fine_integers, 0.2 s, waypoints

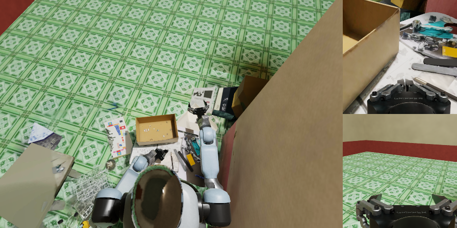R 665 -209 260, 95 15 -26, 16 -99 2, 104. L 367 -10 13, 45 -59 -67, -79 -61 0, 5. Camera 25 -34 1378, 43 0 -90, 0 -100 0
66499,-20949,26023,-24264,-2169,-18565,10360,36712,-980,1281,23155,-11425,10244,470

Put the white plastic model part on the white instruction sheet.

66499,-20949,26024,-24264,-2169,-18565,10360,36698,-1114,1129,23166,-11384,10258,229
